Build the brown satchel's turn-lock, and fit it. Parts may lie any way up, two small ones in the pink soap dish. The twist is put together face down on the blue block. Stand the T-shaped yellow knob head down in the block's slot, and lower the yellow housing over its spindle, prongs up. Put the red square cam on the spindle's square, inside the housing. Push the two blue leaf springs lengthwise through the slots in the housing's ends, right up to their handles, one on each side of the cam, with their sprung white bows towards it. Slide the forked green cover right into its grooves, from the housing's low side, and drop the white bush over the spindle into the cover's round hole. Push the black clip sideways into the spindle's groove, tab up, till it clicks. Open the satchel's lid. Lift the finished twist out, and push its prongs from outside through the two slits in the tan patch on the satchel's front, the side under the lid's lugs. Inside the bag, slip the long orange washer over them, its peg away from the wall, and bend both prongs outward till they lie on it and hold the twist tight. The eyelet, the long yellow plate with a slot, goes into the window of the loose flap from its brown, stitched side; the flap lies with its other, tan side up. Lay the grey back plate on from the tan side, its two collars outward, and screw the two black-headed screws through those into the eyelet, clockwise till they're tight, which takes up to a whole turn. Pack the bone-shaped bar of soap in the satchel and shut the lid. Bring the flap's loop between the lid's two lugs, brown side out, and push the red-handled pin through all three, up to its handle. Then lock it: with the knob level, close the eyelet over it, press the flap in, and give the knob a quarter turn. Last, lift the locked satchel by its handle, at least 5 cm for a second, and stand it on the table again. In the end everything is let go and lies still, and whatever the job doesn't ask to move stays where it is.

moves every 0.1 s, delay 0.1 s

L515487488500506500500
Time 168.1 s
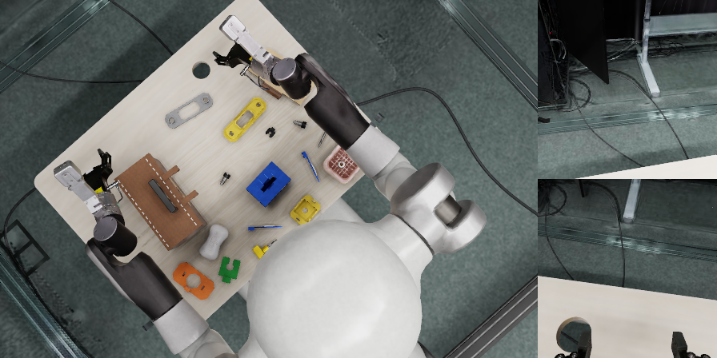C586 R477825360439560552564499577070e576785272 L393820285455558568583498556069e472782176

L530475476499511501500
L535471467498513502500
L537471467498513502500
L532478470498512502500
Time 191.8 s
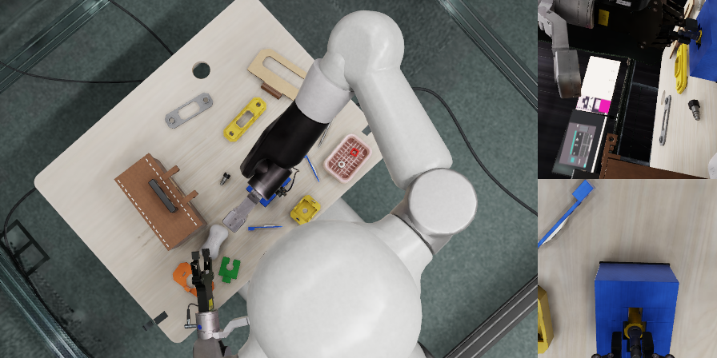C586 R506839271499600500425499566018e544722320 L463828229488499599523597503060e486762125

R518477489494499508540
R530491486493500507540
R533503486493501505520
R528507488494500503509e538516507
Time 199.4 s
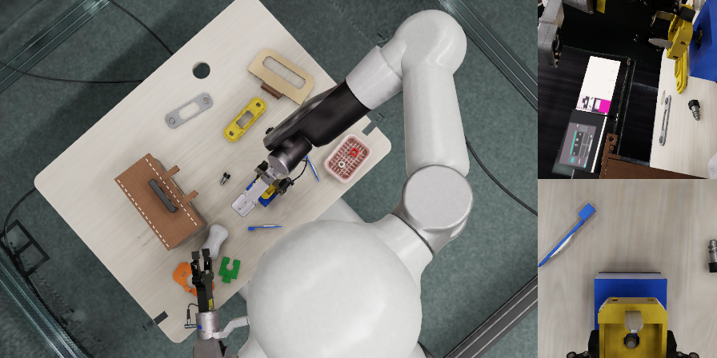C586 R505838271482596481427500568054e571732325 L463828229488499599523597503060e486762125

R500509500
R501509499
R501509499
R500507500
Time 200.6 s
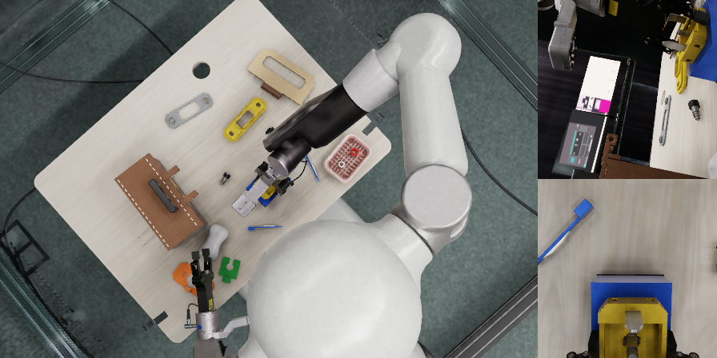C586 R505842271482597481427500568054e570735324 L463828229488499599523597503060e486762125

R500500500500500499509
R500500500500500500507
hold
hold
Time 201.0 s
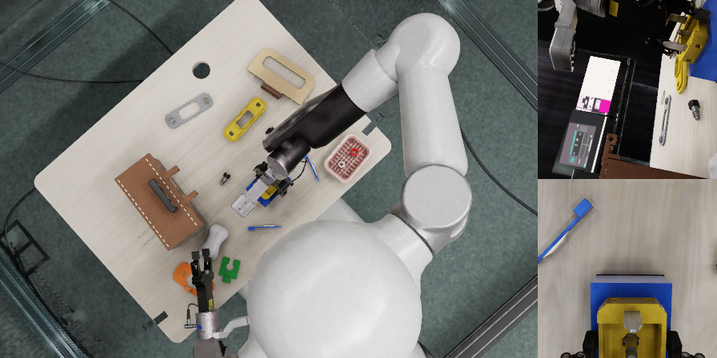C586 R505842271482597481427500568062e569734324 L463828229488499599523597503060e486762125

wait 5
R500485499
R500471500
R498456501500500500466
R498448502500500500466
R510461508501496501477
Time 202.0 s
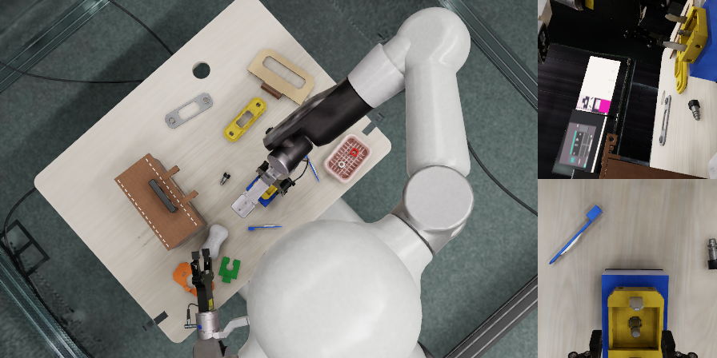C586 R506830271484597480427501568043e573729325 L463828229488499599523597503060e486762125

R522477514502492501494
R527488514501493499500
R527496515501493499500
R531505516502491500500
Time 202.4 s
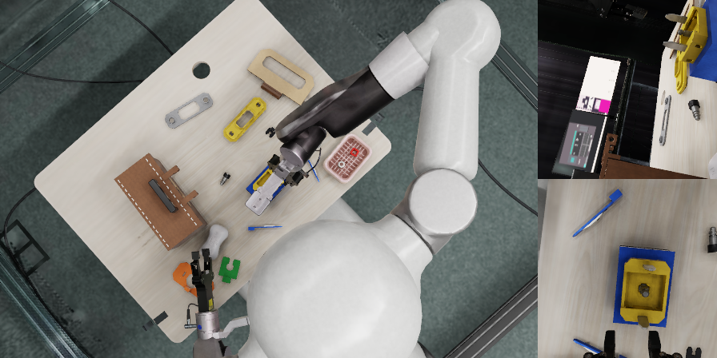C586 R513821275485597480420500560029e581720326 L463828229488499599523597503060e486762125

R534509516502491499500
R521505510501495499500
R520506510501495499500e522503495
R527509512501492499500e530505492
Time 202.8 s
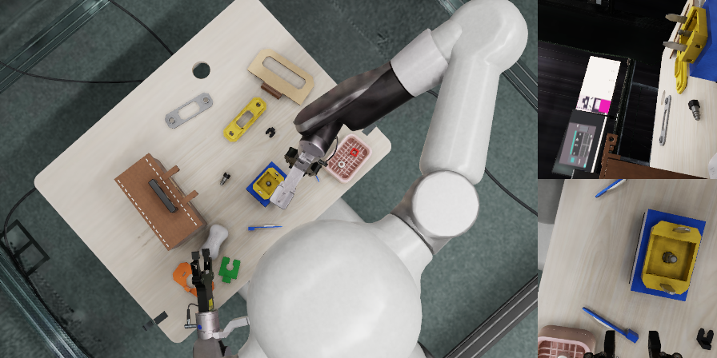C586 R524824280487597481414499551029e590716325 L463828229488499599523597503060e486762125

R535512512500493498500
R522508508500496499500
R521507510501496499500
R526510514501492499500e528506487
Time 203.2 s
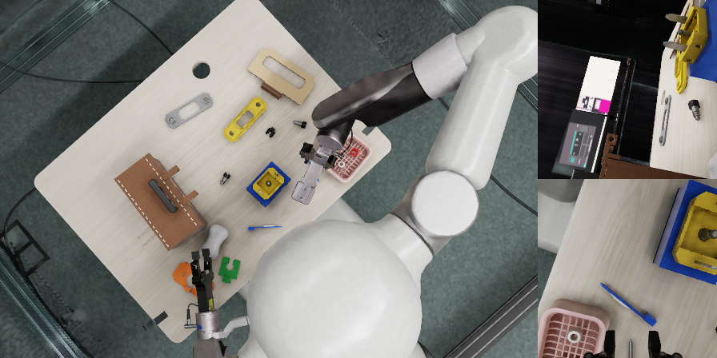C586 R534827284490598480409499542029e600717322 L463828229488499599523597503060e486762125

R534512516501492498500e534508483
R523509509500497499500
R522508508500496499500
R527510512501492499500
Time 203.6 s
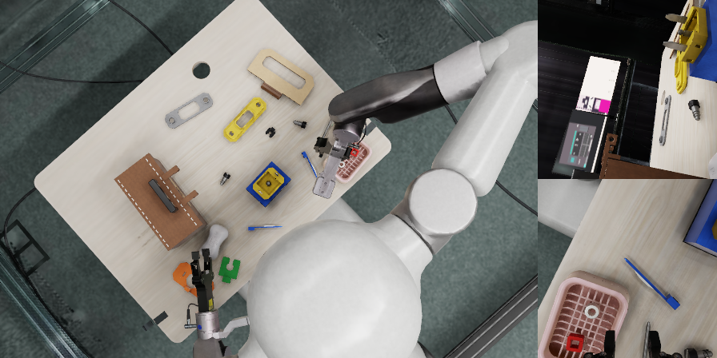C586 R543831289492598481405499532029e610718317 L463828229488499599523597503060e486762125

R532512514501493498500
R521508510501496499500e517503489
R517506509501497499500e514503490
R519507506500496499500
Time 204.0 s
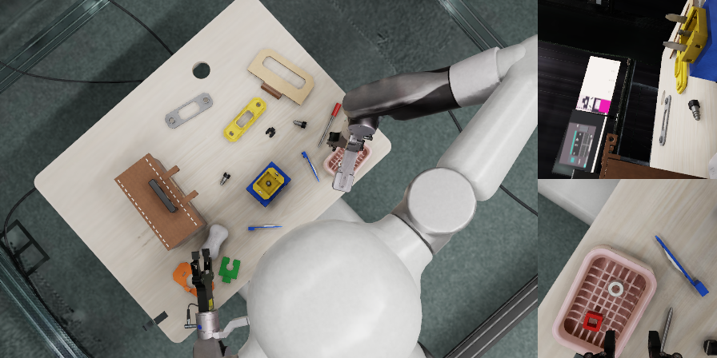C586 R552834293494598482403499522029e616718314 L463828229488499599523597503060e486762125

R519507506500496498500
R514505506501497499500
R512504504
R510504503500499499500
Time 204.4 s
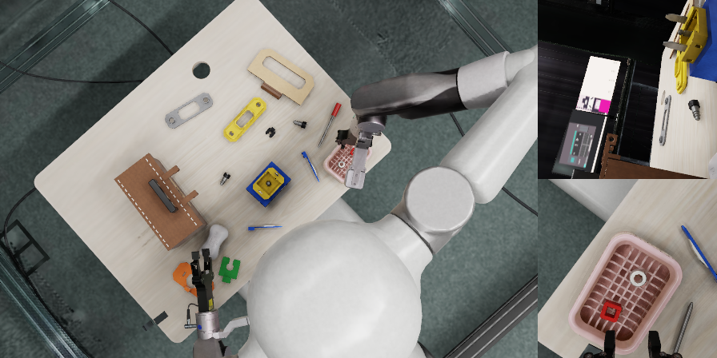C586 R558836295496598482401499517029e619718311 L463828229488499599523597503060e486762125

R509504504500498499500
R508503504
R508503503500499500500
R508503503500498500500
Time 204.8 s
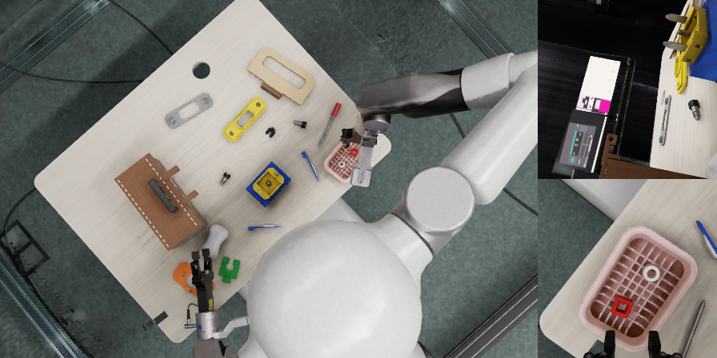C586 R561837297497598482401500514029e620718310 L463828229488499599523597503060e486762125

R506502502
R503501501
hold
hold
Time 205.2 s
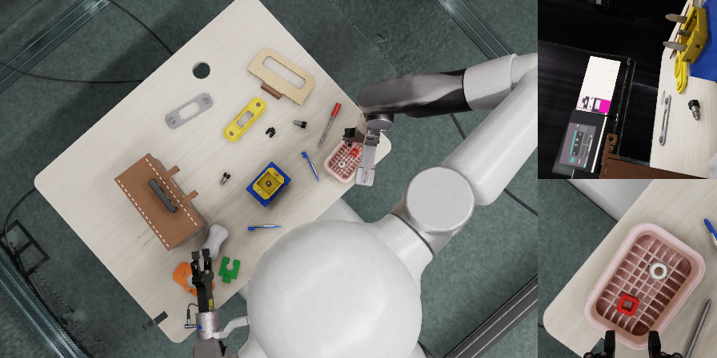C586 R562838297497598482401499513029e621717310 L463828229488499599523597503060e486762125

R501505499500509499500
R501508496499517498500
R501510494499519498500
R501510494499519498500
R502513494498516499500
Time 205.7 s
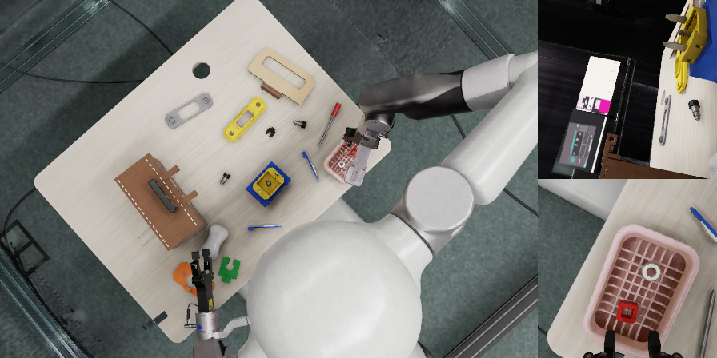C586 R562841296495598482407502536029e620718310 L463828229488499599523597503060e486762125

R501514495499511499500
R501512495499508499500
R500506496499504499500
R501506498
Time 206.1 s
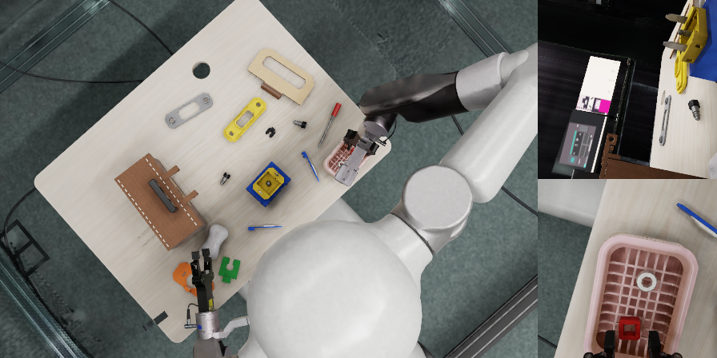C586 R562845294493598482413503550029e618720312 L463828229488499599523597503060e486762125

R499507499
R500508498e498506501
R500508498e499507500
R501508496
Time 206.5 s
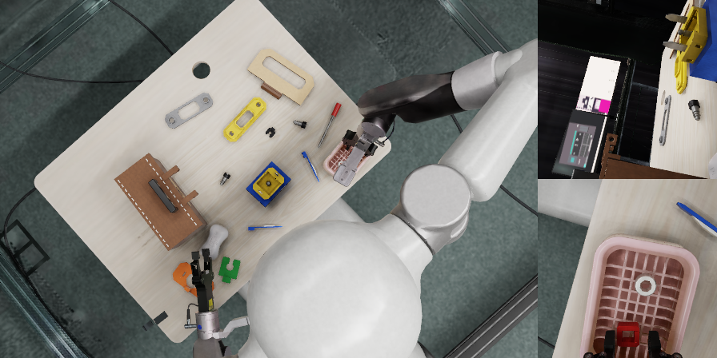C586 R562848294493598482414503550029e616721313 L463828229488499599523597503060e486762125

R501505497
R499502500500501500472
R499501501500501500472
R498500501501500500482
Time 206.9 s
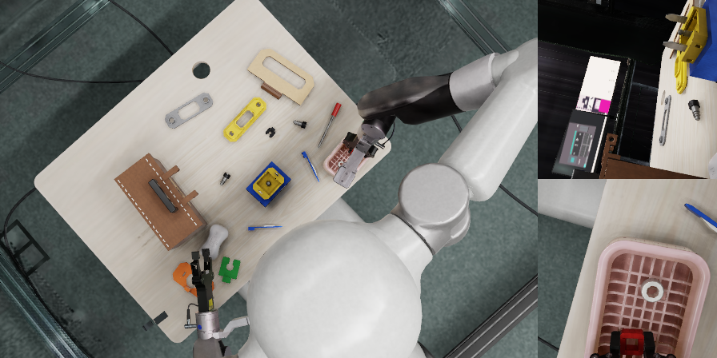C586 R563850293494598481414504551020e616722313 L463828229488499599523597503060e486762125

R499500501501500501482
R499500501500500501482
hold
hold
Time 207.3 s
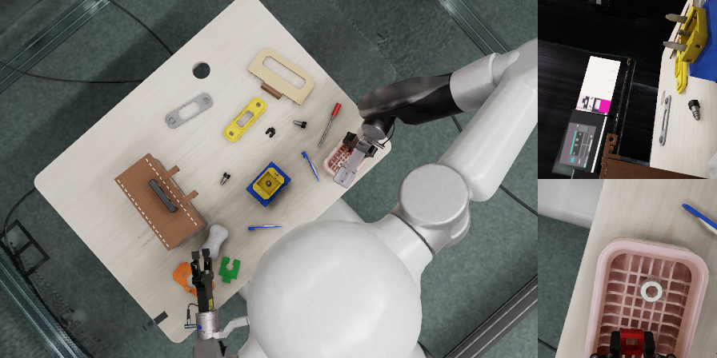C586 R562850293493598482414503551020e616722313 L463828229488499599523597503060e486762125

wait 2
R500489500
R500479500
R482474495501502501490
R467475491501503501490
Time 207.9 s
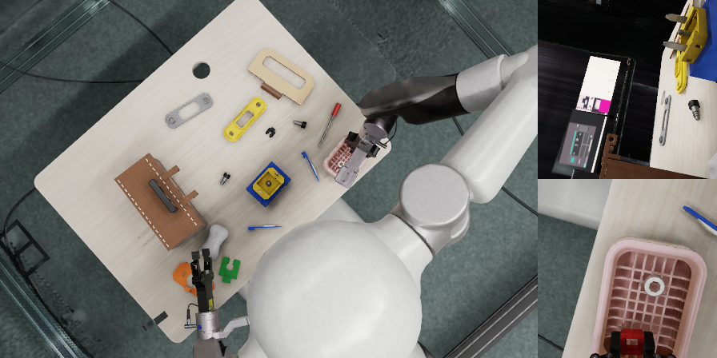C586 R562845293494598482414504551020e618721312 L463828229488499599523597503060e486762125

R460479486500502502490
R461485487501502502490
R466488488501502501490
R466488488500502501490
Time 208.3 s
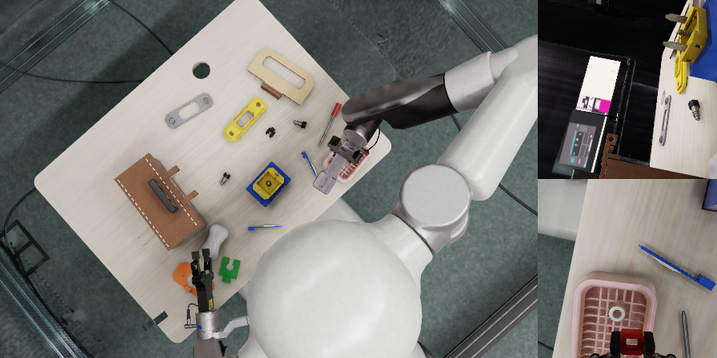C586 R549838288493598483417503556020e614722315 L463828229488499599523597503060e486762125

R465488487500503501490
R466488488
R466488487501501502490
R465488487501502502490e477515507
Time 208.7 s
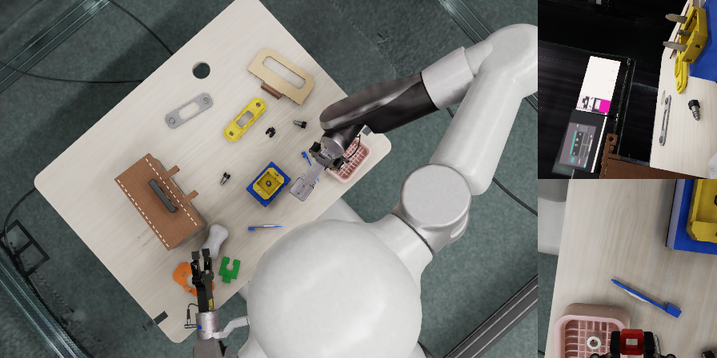C586 R537833284492598484420503560020e605726319 L463828229488499599523597503060e486762125

R467488487500502502490e478516506
R469489484499503501490
R467489485500503501490
R467490487501502501490
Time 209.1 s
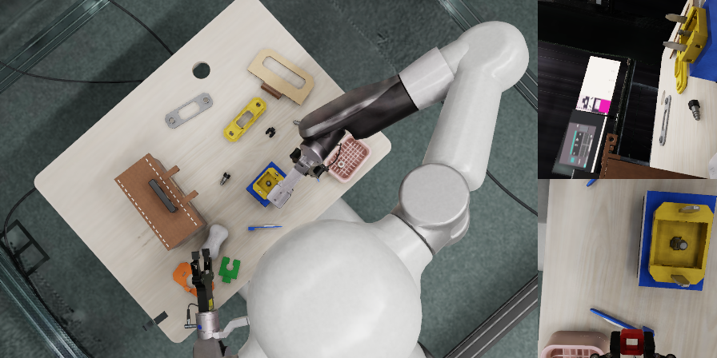C586 R525829279490598485423502564020e595731322 L463828229488499599523597503060e486762125

R467492487501502501490
R468493487500502501490
R471495488500502501490
R479496492
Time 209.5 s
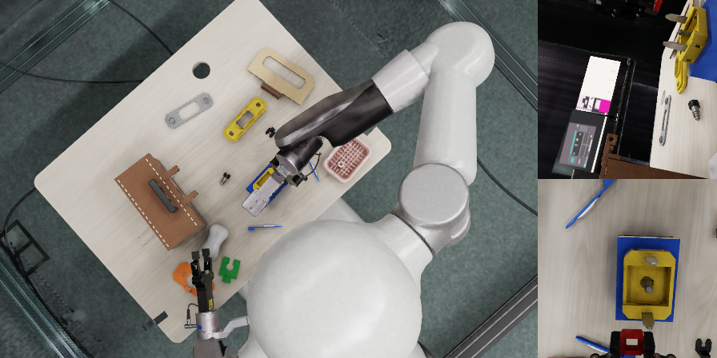C586 R512826274489598486425501567020e584737323 L463828229488499599523597503060e486762125

R487504494
R492510496
R494511496500501501490
R495509496
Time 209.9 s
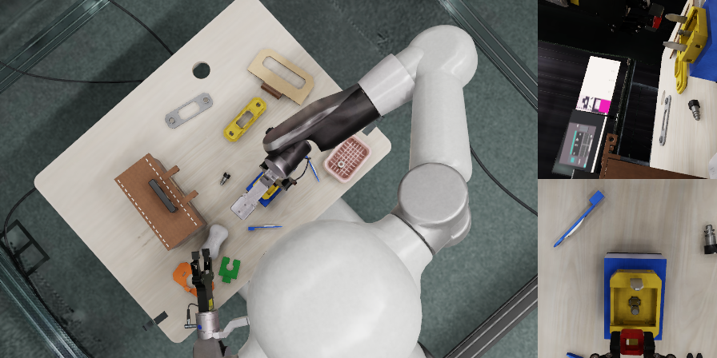C586 R507828273488598487426500567020e579740322 L463828229488499599523597503060e486762125

R496508497e490498501
R496507498e489496502
R495506501
R495505499
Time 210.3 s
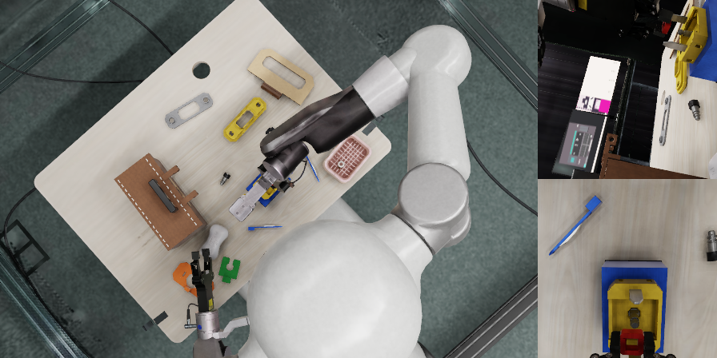C586 R506831272488598487427500568020e576741322 L463828229488499599523597503060e486762125

R497505498
R499503498
hold
hold
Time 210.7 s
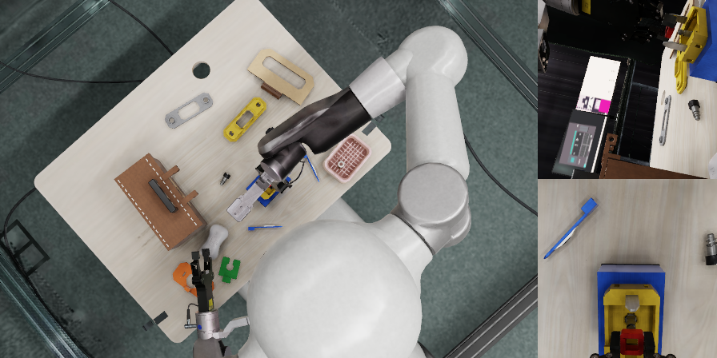C586 R505833271488598487427500568020e575741322 L463828229488499599523597503060e486762125

hold
R500504500499500499490
R500507500498500498490
R500507500498500497490
R500506500
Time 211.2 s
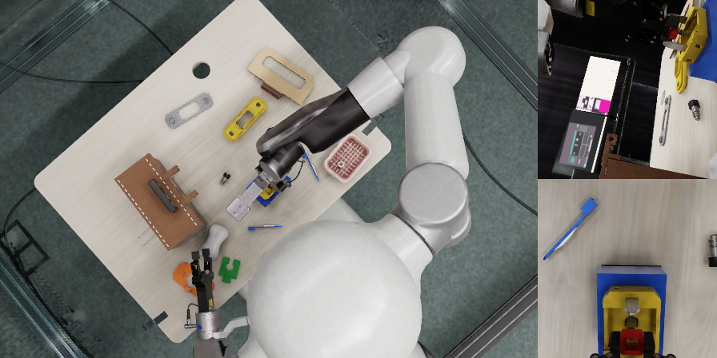C586 R505834271489598485427502568020e574742322 L463828229488499599523597503060e486762125

R499506500
R500507500
R500504500e495496502
Re496495502
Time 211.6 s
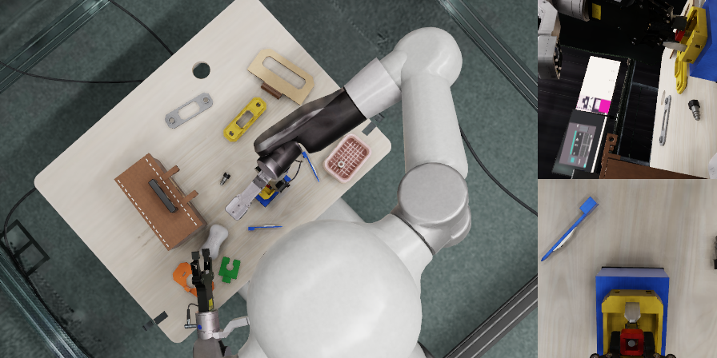C586 R505837271491598484427504568020e573742321 L463828229488499599523597503060e486762125

hold
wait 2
R500503500
R500507500
R500508500
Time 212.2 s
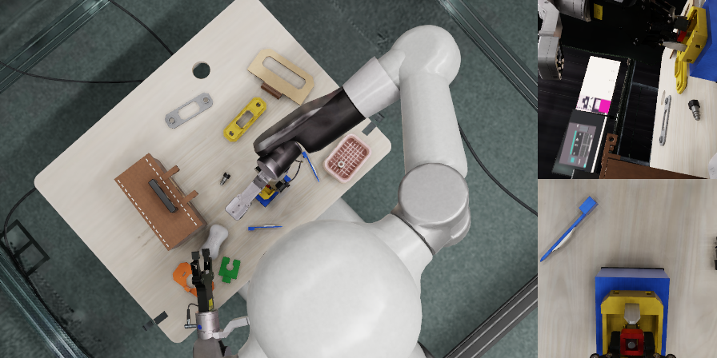C586 R505838271490598484427504568020e572742322 L463828229488499599523597503060e486762125

R500506500
R500506500
R500507500
R501508500e495498501
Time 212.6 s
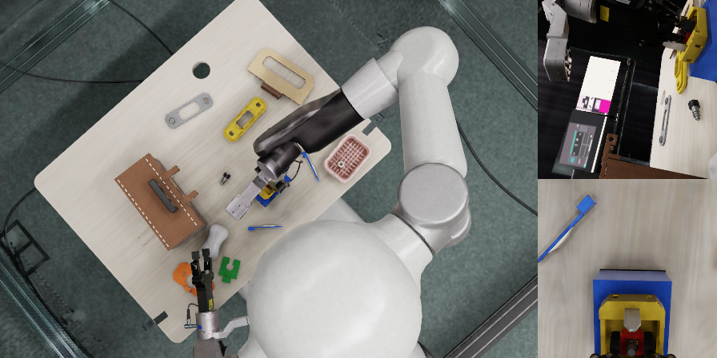C586 R505840271491598484427504568020e571742321 L463828229488499599523597503060e486762125

R500505500e495496501
hold
hold
hold
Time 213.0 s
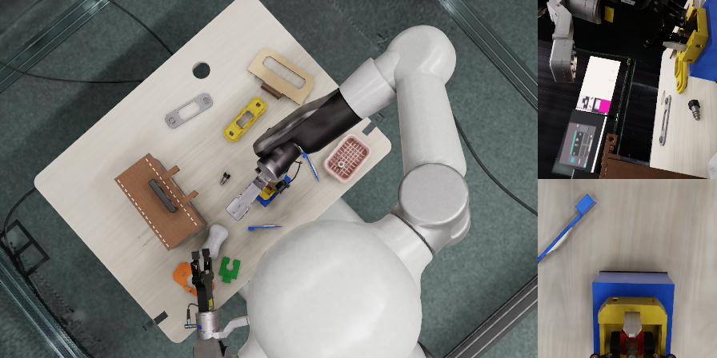C586 R505842271491598484426504568020e570742321 L463828229488499599523597503060e486762125

hold
R500500501501500500514
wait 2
R500500500500500500494
R500500500500500500494
